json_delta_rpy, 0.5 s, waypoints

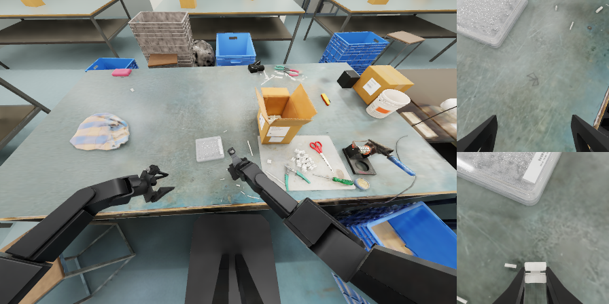R 486 0 30, 50 35 -79, 57 -82 0, 18. L 380 274 111, 40 -58 -71, -82 -57 1, 66. Base. Camera 218 23 637, 50 0 -86, -1 -100 0

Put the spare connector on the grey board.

{"right": {"position": {"x": 34.7, "y": -54.7, "z": 21.8}, "rotation": {"roll": 0.9, "pitch": -2.0, "yaw": -11.0}, "grip": 0.05}, "left": {"position": {"x": 0.0, "y": 0.0, "z": -0.1}, "rotation": {"roll": 0.0, "pitch": -0.1, "yaw": -0.1}, "grip": 0.67}, "base": {"forward": 0.0, "left": -0.1, "turn_left": 0.0}}
